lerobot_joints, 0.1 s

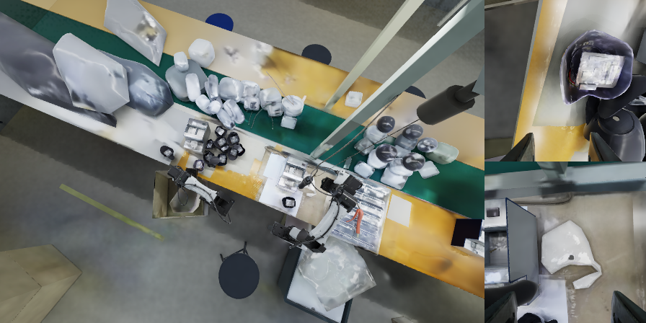R joints -12 87 103 -79 -13 -9, 333 -295 288, 46 13 -88, 2 -99 -13, 60. L joints 83 62 47 -67 22 -27, 85 434 118, 39 10 -92, 87 30 40, 34. Camera -29 76 1343, 25 10 -96, 42 -91 2
{"right_j1.pos": -12.3, "right_j2.pos": 87.4, "right_j3.pos": 102.7, "right_j4.pos": -79.3, "right_j5.pos": -12.9, "right_j6.pos": -8.6, "right_grip.pos": 61, "left_j1.pos": 83.0, "left_j2.pos": 61.9, "left_j3.pos": 47.3, "left_j4.pos": -66.6, "left_j5.pos": 21.9, "left_j6.pos": -27.4, "left_grip.pos": 35}

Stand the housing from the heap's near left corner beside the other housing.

{"right_j1.pos": -12.3, "right_j2.pos": 87.4, "right_j3.pos": 102.7, "right_j4.pos": -79.3, "right_j5.pos": -12.9, "right_j6.pos": -8.6, "right_grip.pos": 61, "left_j1.pos": 81.7, "left_j2.pos": 61.0, "left_j3.pos": 46.0, "left_j4.pos": -65.0, "left_j5.pos": 21.4, "left_j6.pos": -29.3, "left_grip.pos": 35}
